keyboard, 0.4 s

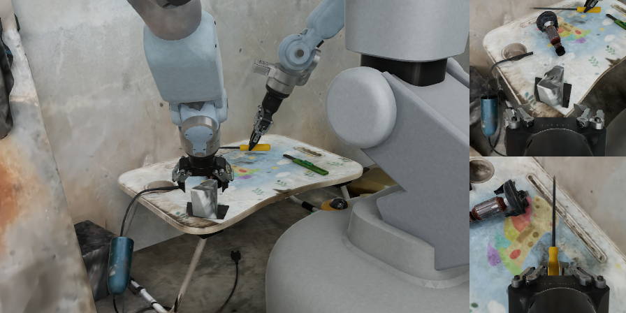R 47 535 1446, -38 92 12, 2 -12 99, 21. L -65 497 1068, -2 81 59, 100 0 4, 79. Camera 581, 0 37 93, 100 0 0

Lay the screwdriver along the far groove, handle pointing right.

R> a16 f3 w22 i3 q10 x21 L> d4 r9 w33 k1 q3 j3
